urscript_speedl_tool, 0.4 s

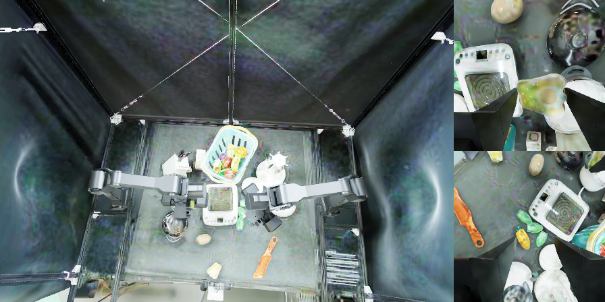R 96 1147 210, -36 93 -5, -57 -18 80, 51. L -168 1223 256, 12 99 -8, -99 12 7, 59. Camera 1331, -1 93 38, 100 1 0

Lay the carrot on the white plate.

speedl(in_tool([-0.064, -0.036, 0.156, 0.15, -0.65, -0.69]), a=5) # right
rq_move(103) # right
speedl(in_tool([-0.093, 0.141, -0.010, 0.13, -0.19, 0.03]), a=5) # left
rq_move(128) # left
